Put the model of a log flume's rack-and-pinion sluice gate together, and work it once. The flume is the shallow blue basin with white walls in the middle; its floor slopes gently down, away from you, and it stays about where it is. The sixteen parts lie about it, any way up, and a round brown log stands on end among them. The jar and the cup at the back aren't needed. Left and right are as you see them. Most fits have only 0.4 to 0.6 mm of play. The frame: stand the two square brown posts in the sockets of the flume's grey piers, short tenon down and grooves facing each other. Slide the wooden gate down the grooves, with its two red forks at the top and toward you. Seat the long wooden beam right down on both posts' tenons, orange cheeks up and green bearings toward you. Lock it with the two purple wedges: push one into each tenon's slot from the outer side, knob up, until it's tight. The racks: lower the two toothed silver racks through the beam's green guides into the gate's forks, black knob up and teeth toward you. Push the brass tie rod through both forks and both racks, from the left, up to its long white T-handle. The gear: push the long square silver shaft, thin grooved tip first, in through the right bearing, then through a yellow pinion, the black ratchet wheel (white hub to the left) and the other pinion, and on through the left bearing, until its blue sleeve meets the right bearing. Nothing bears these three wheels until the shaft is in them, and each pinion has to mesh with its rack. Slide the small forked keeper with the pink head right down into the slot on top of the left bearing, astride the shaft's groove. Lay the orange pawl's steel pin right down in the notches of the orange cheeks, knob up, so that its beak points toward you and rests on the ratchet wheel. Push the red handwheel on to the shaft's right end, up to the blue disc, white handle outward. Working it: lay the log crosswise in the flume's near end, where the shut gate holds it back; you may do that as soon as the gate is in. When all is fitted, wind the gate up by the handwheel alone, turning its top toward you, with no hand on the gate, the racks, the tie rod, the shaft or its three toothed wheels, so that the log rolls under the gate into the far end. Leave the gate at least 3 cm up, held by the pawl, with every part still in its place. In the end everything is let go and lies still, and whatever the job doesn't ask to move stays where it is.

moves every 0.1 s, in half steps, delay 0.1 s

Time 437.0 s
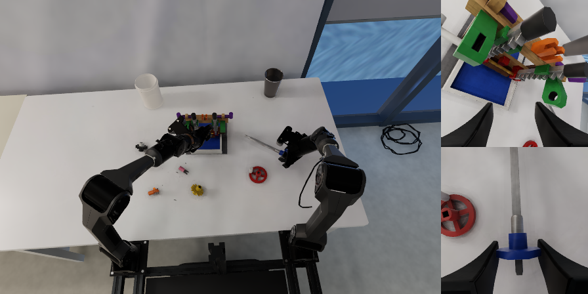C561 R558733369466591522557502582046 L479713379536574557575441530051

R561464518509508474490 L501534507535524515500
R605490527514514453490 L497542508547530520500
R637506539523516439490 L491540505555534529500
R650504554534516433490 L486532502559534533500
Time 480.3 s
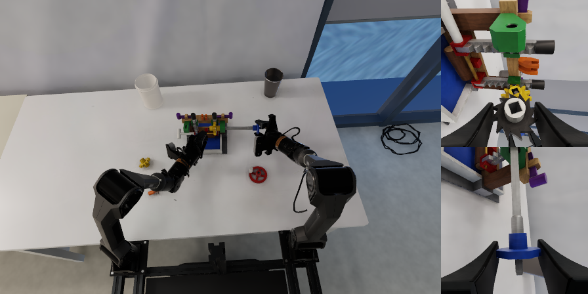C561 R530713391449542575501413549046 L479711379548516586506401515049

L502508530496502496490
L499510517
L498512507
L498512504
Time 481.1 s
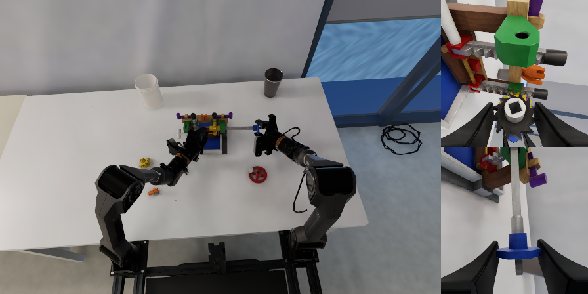C561 R530713391449542575501413549046 L479712383550516585501402518049

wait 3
L500500506
L499500511
L499500517
L500500518
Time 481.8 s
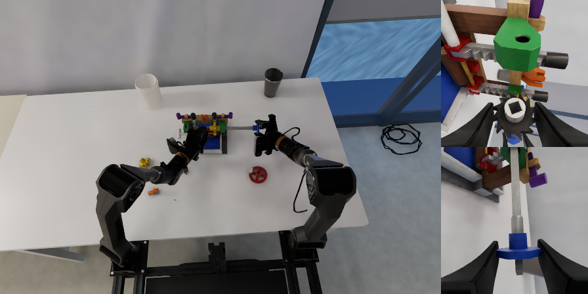C561 R530713391449542575501413549046 L479712385550516585501402518049

L502500517
L502500517
L502502511
L501502510
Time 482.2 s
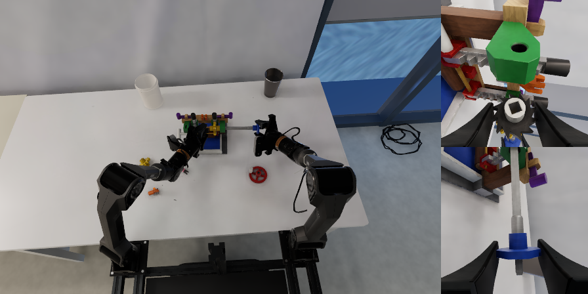C561 R530713391449542575501413549046 L479711388550516585501402518049

L501502510
L499502511
L501500513
L500500508
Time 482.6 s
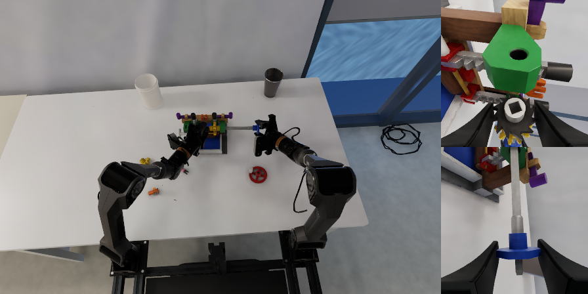C561 R530713391449542575501413549046 L479712390550516585501402518049

L500500503
L500502500
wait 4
L500498500
hold
R494500500
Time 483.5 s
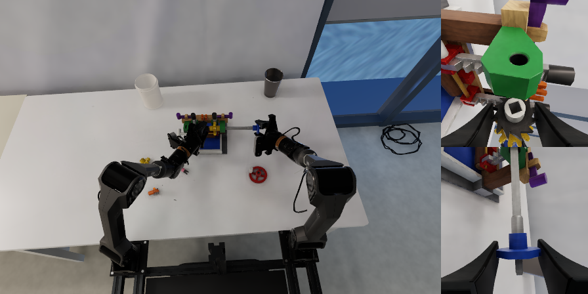C561 R530713391449542575501413549046 L479712390550516585501402518049

R490500501 L500494500501502499490
R484500500 L500494500
R483500502 L500494500
R483500502 L500494500
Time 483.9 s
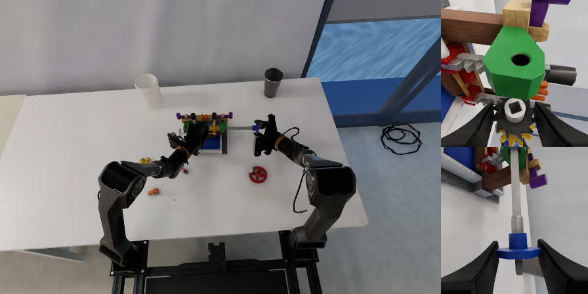C561 R529713391449542575502413549046 L479712390551517585501402519049

R483500502 L499496501
R480500502 L499496501
R480500502 L500496500
R486500502 L501496499
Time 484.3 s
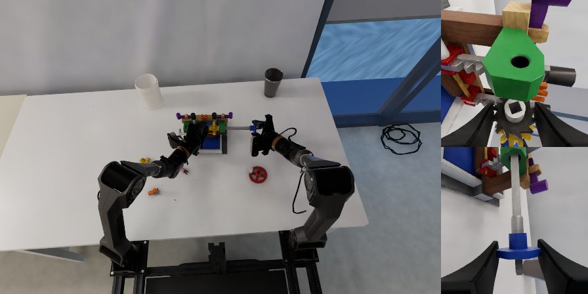C561 R527714391449542575502413549046 L479712391551517585501402518049

R491500502
R493500501
R494500502
R494502502
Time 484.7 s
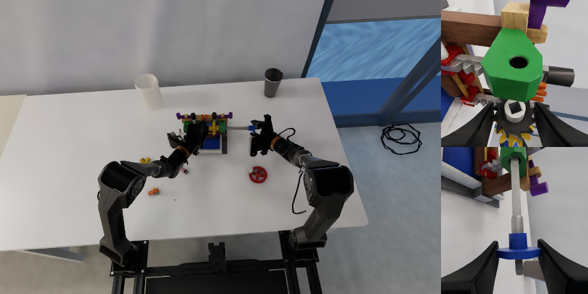C561 R526714391449542576502413549046 L479712391551516585501402518049

R494500502
R496500501
R496502501
R496502501
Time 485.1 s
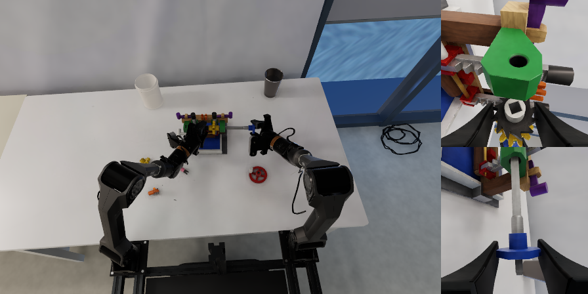C561 R526713392450542576502413549046 L479712391551516585501402518049

R497502500
R497502500
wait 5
R489500499 L503500500
R483500499497498500490
R479498500 L506500500
R477498499 L507502499
R473498497 L510502499
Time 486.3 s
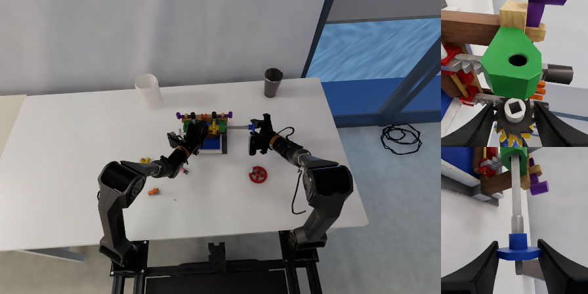C561 R526714392451543576501413550046 L479711391551516585501402518049

R471498494 L510502499
R468496494 L513502499499502501490
R464494492500494503490 L510504499
R461494492503492503490 L510504499
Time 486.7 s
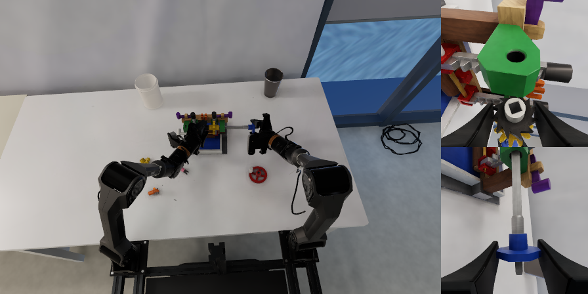C561 R524714393452544576502414551046 L479711391551515585500402517049

R475494493501494501490 L506506500
R495496497 L504504502
R496496496 L504504502
R496496496 L504504502
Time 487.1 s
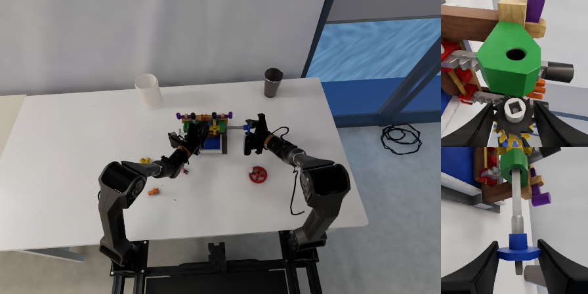C561 R521714392450544575502414551046 L480711391551516585501402518049

R496496496 L504504502
R497496497 L503502500
R497496497 L503502500
R497496497
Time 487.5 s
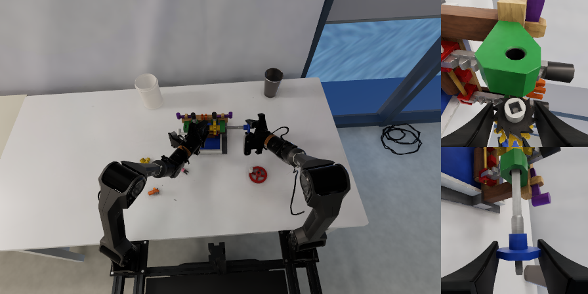C561 R521714392450544575502414551046 L480711391551516585501402518049

R497496497
R497496497
R497498497
hold
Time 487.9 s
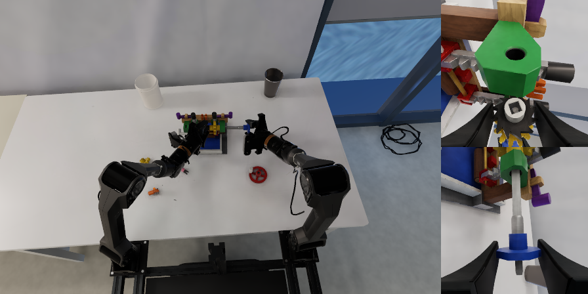C561 R521714392450544575502414551046 L480711391551516585501402518049

hold
L501502499500500500514
L501502499500500500510
L501500499500500500508
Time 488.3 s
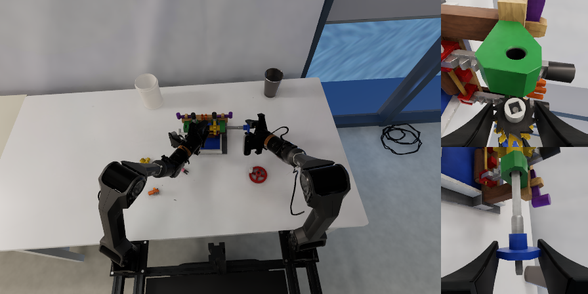C561 R520714392449543575501414551046 L481711391551516584501402518054

R507500502 L493502501
R507500502 L490504504
R507500502 L491504502
R507500502 L480498486
R507500502 L469496471
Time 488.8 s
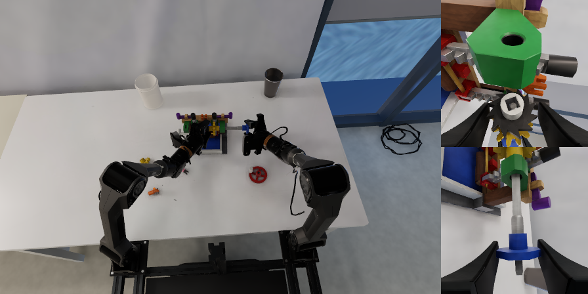C561 R520714392449543574501414551046 L482711390552516584501402518059

R504500502 L460484455
R504500502 L461468447
L443472463501494510500
L425482481500486521500
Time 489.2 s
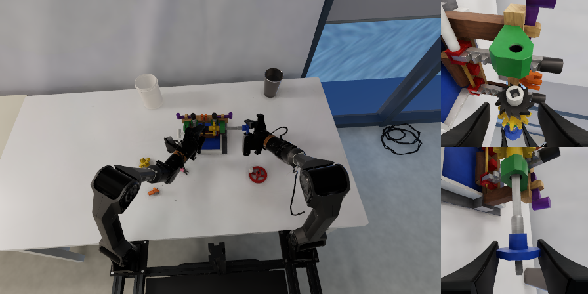C561 R520714392449543574501414551046 L476710384551518584502402520059

L435494496500486524500
L429508501496486528500
L420516507492484534500
L430514506493486528500
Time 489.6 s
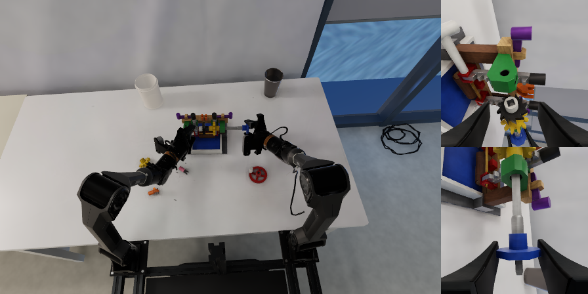C561 R520714392449543574501414551046 L466709383543524587514403520059

L426518504491486529500
L421520501490486533500
L432518499490488528500
L427520496487488530505
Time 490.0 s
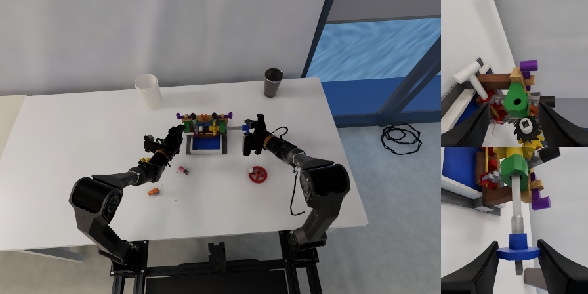C561 R520714392449543574501414551046 L454711385532534589529408525059

L420522491484488533505
L430518490486490529500
L427520484483492529500
L423520480480492529500
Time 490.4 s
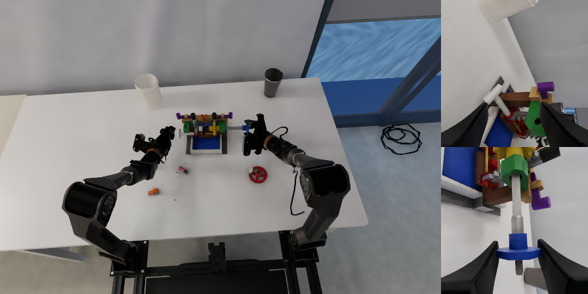C561 R520714392449543574501414551046 L443714384520545587543416533063

L435516481482494524500
L432518475480496526506
L430520469476498527506
L439514471480500523500
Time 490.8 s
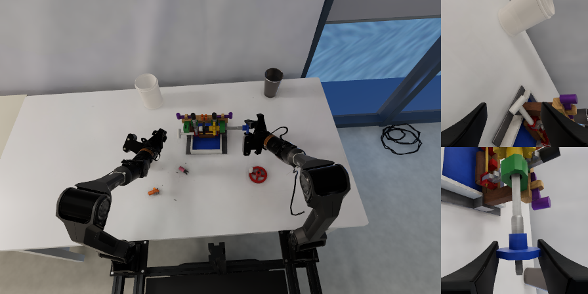C561 R520714392449543574501414551046 L431718381509558581556429544068

L440516462475502523500
L437516457472504522500
L450512462476506518500
L452510455475510517500
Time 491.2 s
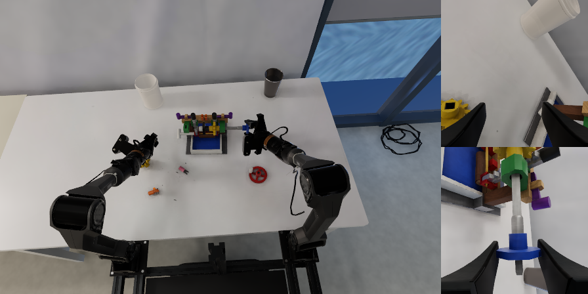C561 R520714392449543574501414551046 L422721376503568573563442551068

L452510446471514518500
L464506457477514513500
L473504452477518507500
L480502451477520504500
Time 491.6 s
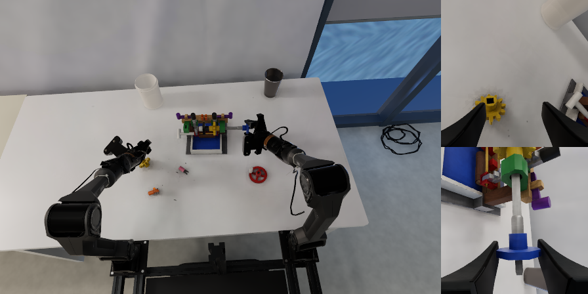C561 R520714392449543574501414551046 L415723368501579562572457554068

L484500452479518503500
L494510463482518500500
L499516472486518499500
L501516480490518498500
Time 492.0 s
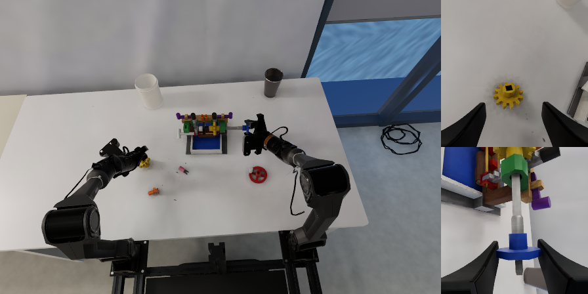C561 R520714392449543574501414551046 L412725361505585552579465551068

L504516486492512497500
L503518492493506498500
L503520497495502497500
L503520500
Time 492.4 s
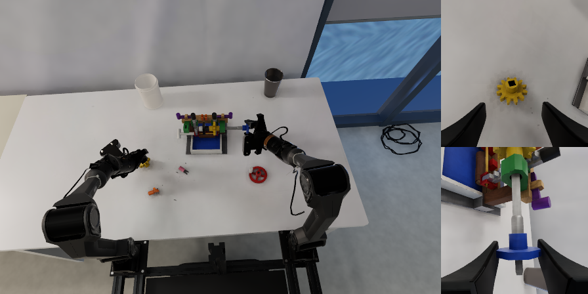C561 R520714392449543574501414551046 L412727360509587548582466546068

L503520503
L500518506
L498512504
L501508501
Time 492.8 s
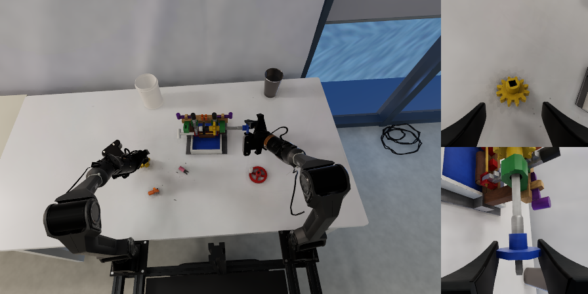C561 R520714392449543574501414551046 L413730361510587547582466545068

L500506500
L501504499
L500504497
L500504497
L500504497
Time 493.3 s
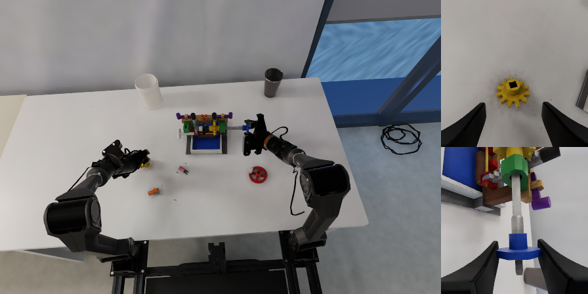C561 R520714392449543574501414551046 L412730361510587548582466546068

L500504497
L500504497
L500504497
hold
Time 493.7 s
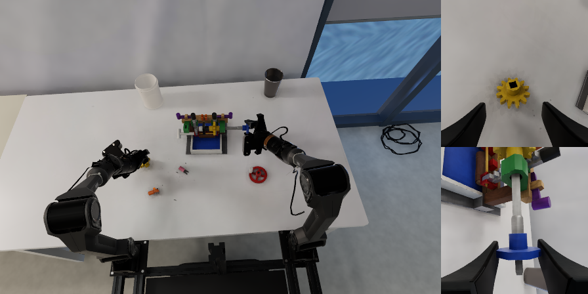C561 R520714392449543574501414551046 L413730361510587548582465546069

hold
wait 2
L501514510
L503528519
L503534524
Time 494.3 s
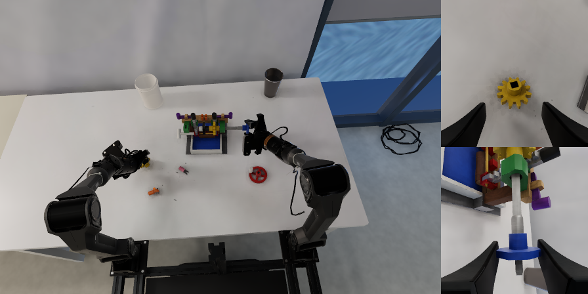C561 R520714392449543574501414551046 L412733361510588547581466547069

L504532526
L504526523
L504520523
L503512521
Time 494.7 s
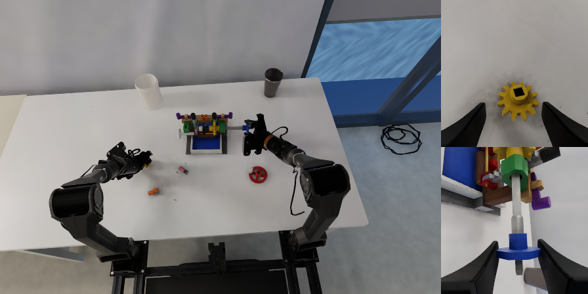C561 R520714392449543574501414551046 L413738363510588546581466548069

L503508521
L502500517
L502496514
L502492511
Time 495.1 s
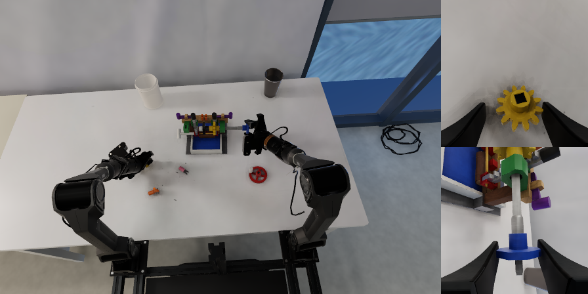C561 R520714392449543574501414551046 L413741365510588546581466548069

L502492511
L502492511
L502492511
L502494509501500501460
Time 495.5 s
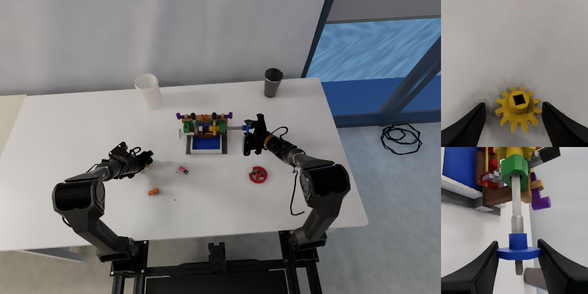C561 R520714392449543574501414551046 L413741365510588547581466547069

L501496504501500501460
L501498501501500501460
L499500501500500500460
L500500500500500500460
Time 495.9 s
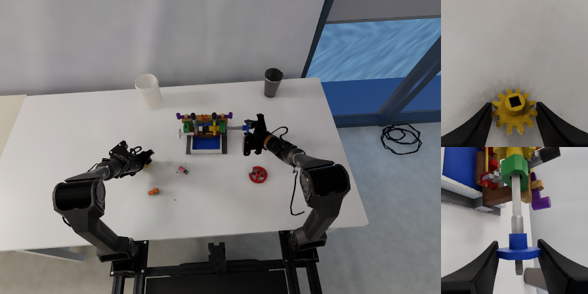C561 R520714392449543574501414551046 L413740366509588547582466547053

L500500500500500500460
L500492500
L501484499
L501476499
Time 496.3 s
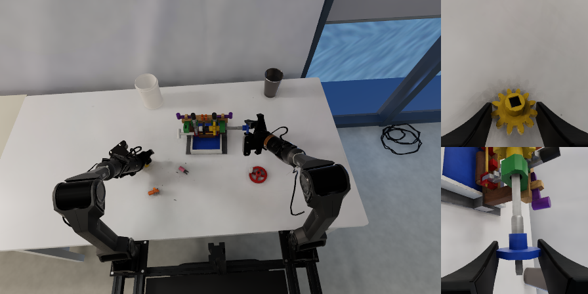C561 R520714392449543574501414551046 L413740366509588547582466547053

L501466499
L503458500
L503456497
L503456497
